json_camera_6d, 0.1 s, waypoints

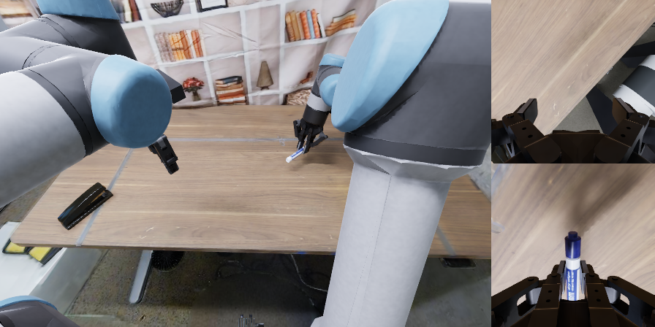R 204 -58 815, -16 78 60, 65 54 -54, 16. L -178 -12 497, 10 65 75, 65 53 -55, 85. Camera 633, -1 -69 -73
{"right": {"position": [0.204, -0.058, 0.815], "rotation": [0.746, -0.302, 0.594, 0.647, 0.542, -0.536], "gripper": 0.016}, "left": {"position": [-0.178, -0.012, 0.497], "rotation": [0.754, -0.544, 0.368, 0.649, 0.527, -0.549], "gripper": 0.085}}

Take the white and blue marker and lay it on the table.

{"right": {"position": [0.060, -0.055, 0.740], "rotation": [0.897, -0.131, 0.422, 0.396, 0.662, -0.637], "gripper": 0.000}, "left": {"position": [-0.077, -0.055, 0.638], "rotation": [0.851, -0.524, -0.023, 0.387, 0.657, -0.647], "gripper": 0.085}}
